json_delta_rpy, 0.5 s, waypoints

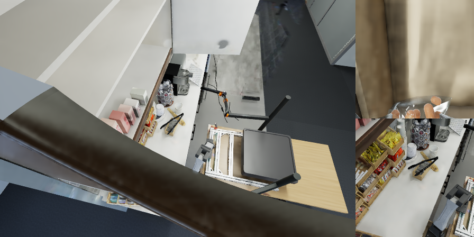R 112 295 117, -2 -4 -100, 100 1 -2, 61. Camera 156 680 1719, 12 -53 -84, -98 -22 0

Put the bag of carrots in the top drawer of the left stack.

{"arm": {"position": {"x": 7.2, "y": 1.5, "z": -52.6}, "rotation": {"roll": 1.7, "pitch": -1.1, "yaw": -1.2}, "grip": 0.28}}
